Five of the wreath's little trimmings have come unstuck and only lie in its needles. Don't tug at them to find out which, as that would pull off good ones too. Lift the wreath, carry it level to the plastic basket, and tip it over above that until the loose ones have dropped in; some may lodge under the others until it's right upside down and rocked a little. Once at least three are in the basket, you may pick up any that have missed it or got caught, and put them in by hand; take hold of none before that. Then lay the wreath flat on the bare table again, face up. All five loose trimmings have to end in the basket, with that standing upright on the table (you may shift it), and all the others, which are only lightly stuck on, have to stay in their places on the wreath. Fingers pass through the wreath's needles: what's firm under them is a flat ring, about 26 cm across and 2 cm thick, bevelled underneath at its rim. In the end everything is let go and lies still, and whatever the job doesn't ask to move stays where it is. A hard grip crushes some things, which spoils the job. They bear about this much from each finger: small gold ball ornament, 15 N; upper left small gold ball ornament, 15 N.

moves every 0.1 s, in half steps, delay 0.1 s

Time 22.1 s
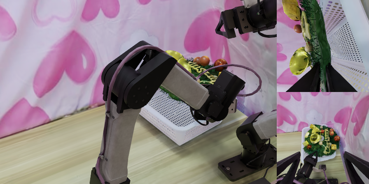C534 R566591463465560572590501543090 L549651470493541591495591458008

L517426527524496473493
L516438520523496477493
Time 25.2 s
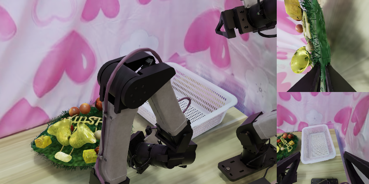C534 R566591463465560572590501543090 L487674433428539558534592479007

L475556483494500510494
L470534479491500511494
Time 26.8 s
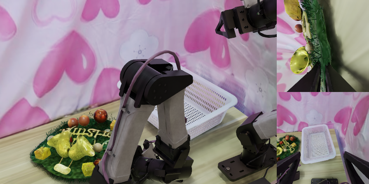C534 R566591463465560572590501543090 L485683432428538557532592478006

L492510484490494498494
L491510485490494498494
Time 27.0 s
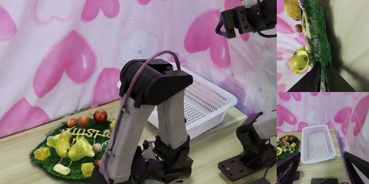C534 R566591463465560572590501543090 L485684431428538557532592478006

L491510485490494498494
L491508485492494499494
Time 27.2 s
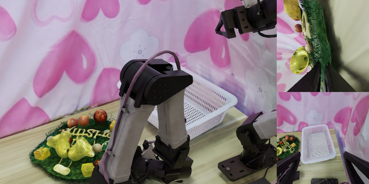C534 R566591463465560572590501543090 L485684431427539557532592478006

L491508485492494499494
L497504492491498496528
L503500497487502495528
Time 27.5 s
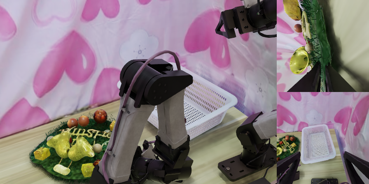C534 R566591463465560572590501543090 L485684431427539557532592478010

L503504499488500493520
L503514497487500490500
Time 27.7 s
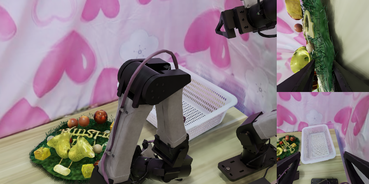C534 R566591463465560572590501543090 L484683431428540556533591477032

L495518502489500491500
L489520506489500489500
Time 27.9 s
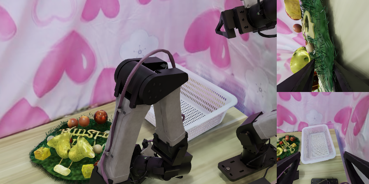C534 R566591463465560572590501543090 L484683431428542555534591475033

L483520510489500491500
L482520512488502493500
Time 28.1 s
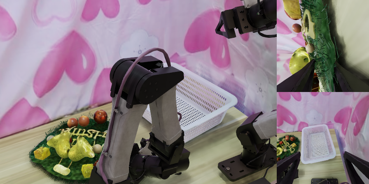C534 R566591463465560572590501543090 L483683432428543555535590475033

L485520511489502495500
L487520510489504495500
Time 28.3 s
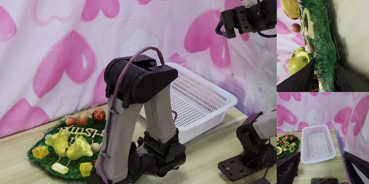C534 R566591463465560572590501543090 L481683434428543555535590475033

L491520505490504494500
L495520502488504493500
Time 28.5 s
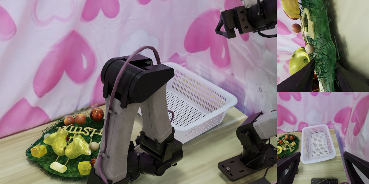C534 R566591463465560572590501543090 L479683435428543555534590475033

L498520499488502493467
L502520496488502493467
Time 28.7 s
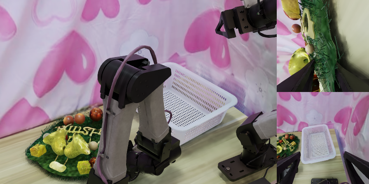C534 R566591463465560572590501543090 L479684435429544555536590474023

L502510496492502499486
L500506496493502501489
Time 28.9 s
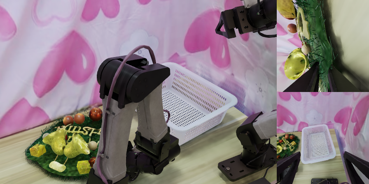C534 R566591463465560572590501543090 L479685435430547554538589473012

L500506496493502501489
L500506496493502501489
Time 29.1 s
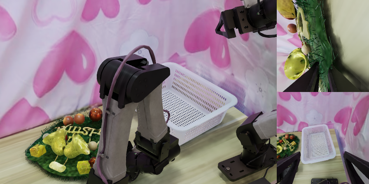C534 R566591463465560572590501543090 L479686435430547554538588472012

L500506496493502501490
L500504496493502501490
L500504496493502501490
L500504496493502501490
L499504497495502502490
L499504497495502502490
L499504497495502502490
L500504496495502502490
L499502497495502502490
L499502497495502502490
L499502497495502502490
L499502497
L499502497
hold
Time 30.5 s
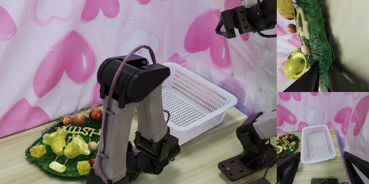C534 R566591463465560572590501543090 L479686435430547554538588472012

L499502497
hold
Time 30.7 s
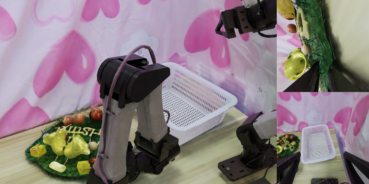C534 R566591463465560572590501543090 L479686435430547554538588472012

L489486489492502508490
L482470480491500516490
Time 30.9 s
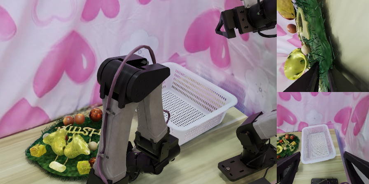C534 R566591463465560572590501543090 L479686435430547554537588471012

L472428473488502523490
L466390466487502531490
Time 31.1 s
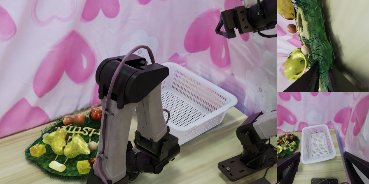C534 R566591463465560572590501543090 L479685435430548553537588469012

L468346472496502531490
L476312486506506533490
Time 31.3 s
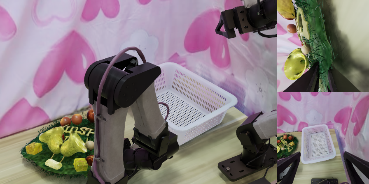C534 R566591463465560572590501543090 L477680431429551549536586464012

L508304512517514527490
L533308529524522521490
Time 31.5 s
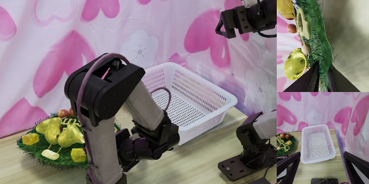C534 R566591463465560572590501543090 L477669431429551549536586463012

L567340552527530518490
L589366567532536516490
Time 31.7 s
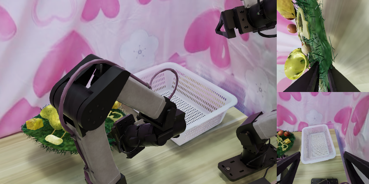C534 R566591463465560572590501543090 L482658433433551554535586463012

L607390581535542515490
L619404593536544513490
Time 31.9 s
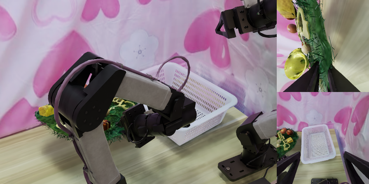C534 R566591463465560572590501543090 L491652437439552560533586461012

L633410603540546508490
L644410607542544504490
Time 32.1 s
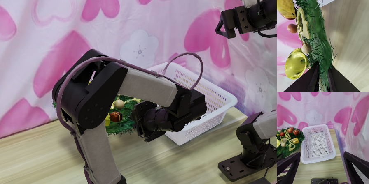C534 R566591463465560572590501543090 L500651442448552568528586456011

L649414605543542501490
L652418604541540495490
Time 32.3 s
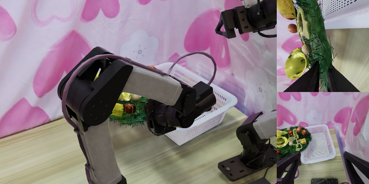C534 R566591463465560572590501543090 L510649449457550575521586454011

L651428600539538490490
L654432599538536488490
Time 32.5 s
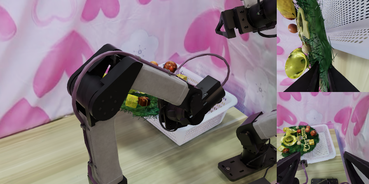C534 R566591463465560572590501543090 L521650455467548581514587453011

L650436593536532482490
L643434588534528480490
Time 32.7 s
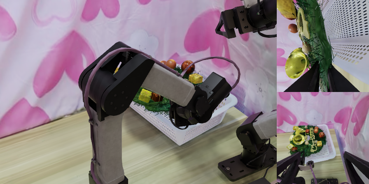C534 R566591463465560572590501543090 L531652461477548585507588452011

L623426575535520467490
L608420564536512456490
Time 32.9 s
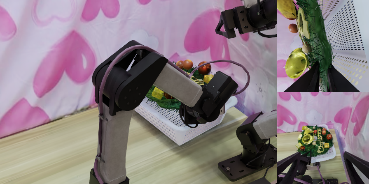C534 R566591463465560572590501543090 L541654466486548586502587452011

L583410545536502439490
L569402533536496424490
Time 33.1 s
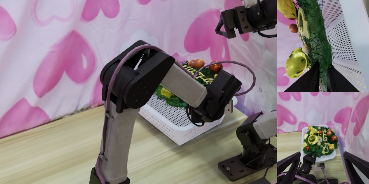C534 R566591463465560572590501543090 L548655469493548587503588452011

L551394519536490413490
L539392510535486404490
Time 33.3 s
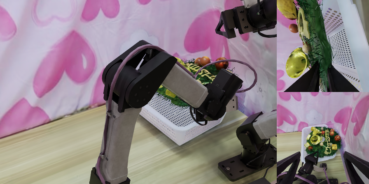C534 R566591463465560572590501543090 L552654470501547588512588453010

L524386495531484398490
L519370486533486390490
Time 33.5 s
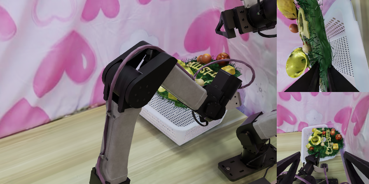C534 R566591463465560572590501543090 L554654470506546589525586454010

L513344479534486376490
L509330473536486366490
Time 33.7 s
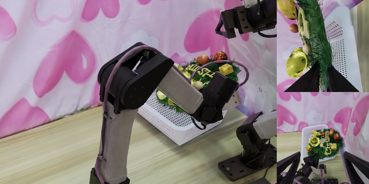C534 R566591463465560572590501543090 L554653467513544589539580455010

L500328470535488359490
L493332469533492353490
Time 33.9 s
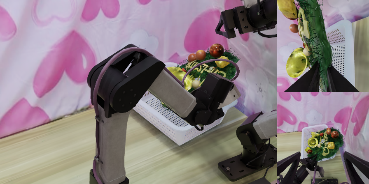C534 R566591463465560572590501543090 L554648464521537590557570458010

L479336472524496350490
L470338472519502345490
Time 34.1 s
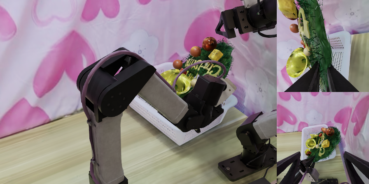C534 R566591463465560572590501543090 L553644461528530591574554459010

L454328476513504339491
L438320483507504332491
